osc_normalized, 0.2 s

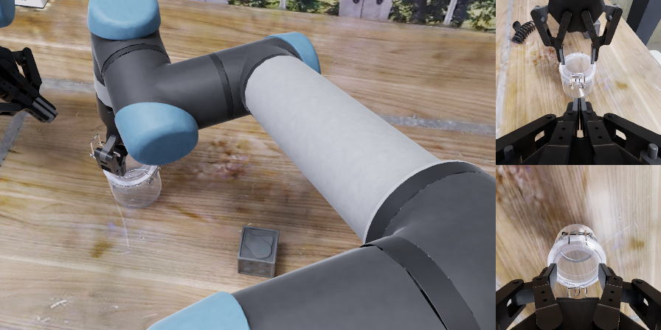R 560 252 107, 3 17 -98, -97 23 1, 51. L 589 381 149, -17 -73 -67, -97 23 0, 1. Camera 97 3 796, 56 8 -83, 14 -99 0

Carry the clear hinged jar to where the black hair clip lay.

[0.001, -0.003, -0.002, 0.000, 0.000, 0.000, -1.00, 0.000, 0.000, 0.000, 0.000, 0.000, 0.000, 1.00]
